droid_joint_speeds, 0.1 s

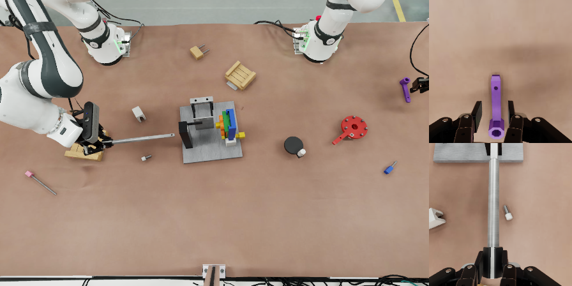R joints 6 11 3 -123 22 132 -103, 541 -376 167, -6 29 -95, 99 14 -2, 26. L joints -69 -23 121 -138 44 136 22, 269 899 64, -17 1 -99, -7 -100 0, 38. Camera 827 30 932, -34 -2 -94, 0 100 -2

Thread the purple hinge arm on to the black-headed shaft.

[0.01, -0.02, 0.01, -0.03, 0.01, 0.06, 0.00, 1.00, 0.00, 0.00, 0.00, 0.00, 0.00, 0.00, 0.00, 0.57]
